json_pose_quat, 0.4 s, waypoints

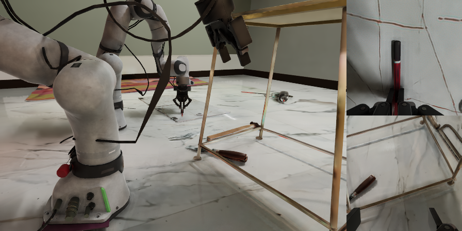R 352 -358 395, 47 2 -88, 0 -100 -3, 88. L 440 454 24, -5 -21 -98, 97 -25 0, 8. Camera 82 -837 431, 21 93 -31, 97 -22 0
{"right": {"position": [0.352, -0.358, 0.395], "rotation": [0.013, -0.970, 0.001, -0.244], "gripper": 0.088}, "left": {"position": [0.440, 0.454, 0.024], "rotation": [0.067, 0.785, 0.610, -0.083], "gripper": 0.008}}

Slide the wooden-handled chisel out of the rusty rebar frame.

{"left": {"position": [0.438, 0.453, 0.028], "rotation": [0.065, 0.786, 0.609, -0.084], "gripper": 0.023}}
